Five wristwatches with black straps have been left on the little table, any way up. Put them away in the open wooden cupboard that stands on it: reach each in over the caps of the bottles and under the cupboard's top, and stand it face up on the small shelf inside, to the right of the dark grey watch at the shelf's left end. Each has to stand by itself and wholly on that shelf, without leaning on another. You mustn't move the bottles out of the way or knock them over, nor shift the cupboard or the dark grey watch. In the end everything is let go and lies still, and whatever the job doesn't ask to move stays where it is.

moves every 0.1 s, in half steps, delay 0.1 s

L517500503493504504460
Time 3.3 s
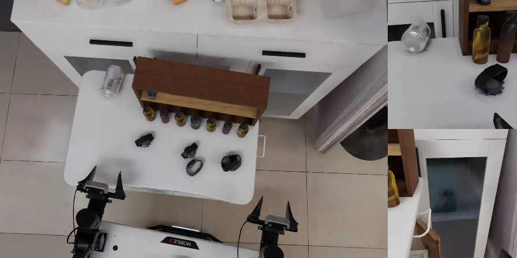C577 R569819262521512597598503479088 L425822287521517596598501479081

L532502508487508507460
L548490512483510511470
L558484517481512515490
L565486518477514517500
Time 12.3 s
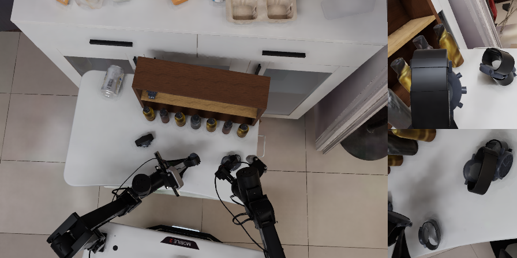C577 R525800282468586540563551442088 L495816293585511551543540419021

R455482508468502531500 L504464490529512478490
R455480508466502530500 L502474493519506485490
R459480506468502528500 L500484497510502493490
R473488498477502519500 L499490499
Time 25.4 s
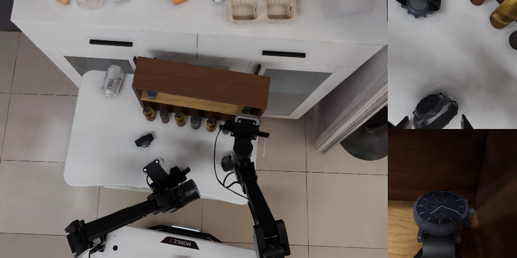C577 R546812340518523596598500481021 L476814285489582556580474554039

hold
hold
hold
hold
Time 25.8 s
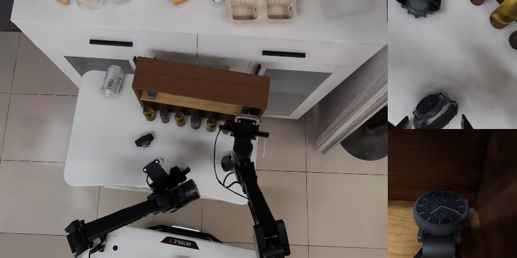C577 R546812340517523596598500482021 L476814285489582556580474554039

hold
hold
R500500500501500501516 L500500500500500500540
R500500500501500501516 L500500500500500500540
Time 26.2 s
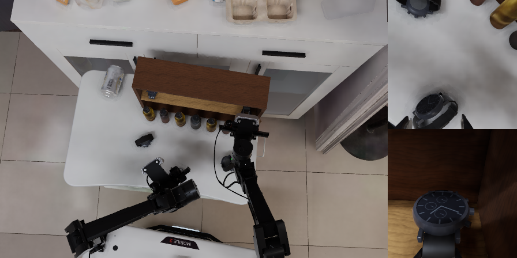C577 R546811340517523596598500483023 L476814285489582556580474554054

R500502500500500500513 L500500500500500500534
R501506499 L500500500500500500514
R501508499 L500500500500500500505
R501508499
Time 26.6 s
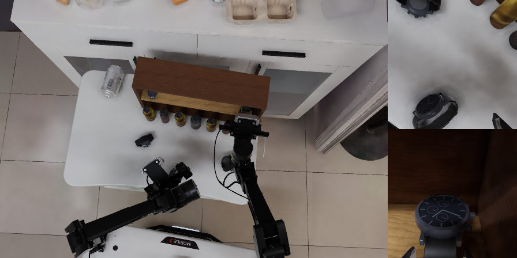C577 R546811340517522596598500483036 L476814285489582556580474554087

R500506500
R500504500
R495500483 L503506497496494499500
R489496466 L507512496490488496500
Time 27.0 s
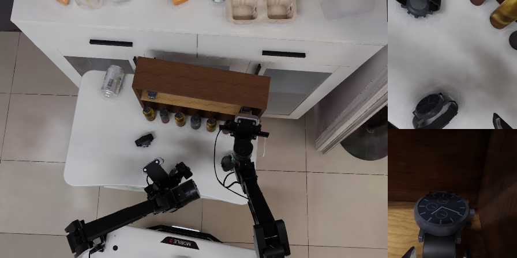C577 R546812339517524596598500483036 L477814286489582556580474555087

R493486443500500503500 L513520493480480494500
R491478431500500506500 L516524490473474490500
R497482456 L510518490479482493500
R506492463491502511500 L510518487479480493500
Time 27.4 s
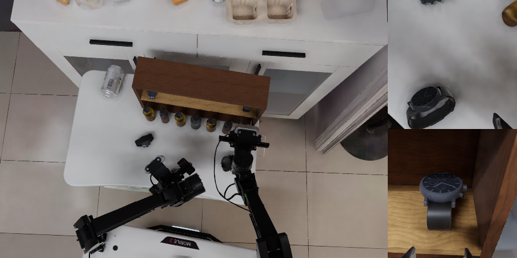C577 R545810329516524596599501483036 L479817286485588545571477567087

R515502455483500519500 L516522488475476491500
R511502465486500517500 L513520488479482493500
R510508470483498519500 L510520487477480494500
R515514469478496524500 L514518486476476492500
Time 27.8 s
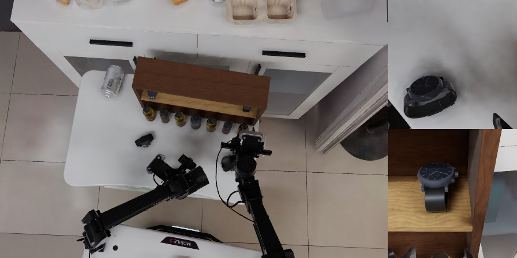C577 R546810321511537592598511484036 L482821285484594531559484579087

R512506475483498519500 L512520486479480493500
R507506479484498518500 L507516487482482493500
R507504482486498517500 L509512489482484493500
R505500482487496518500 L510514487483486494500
